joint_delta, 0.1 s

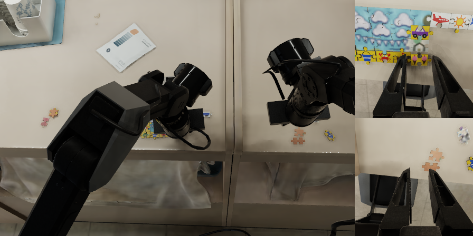R joints 26 138 -97 42 -3 16, 404 -148 72, 20 3 -98, 14 -99 0, 18. L joints -34 150 -104 36 5 -42, 401 83 17, 19 2 -98, 14 -99 1, 27. Camera 18 -7 862, 44 11 -89, 7 -99 -8

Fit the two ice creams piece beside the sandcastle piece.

R500500500500500500499 L500500500500500500514
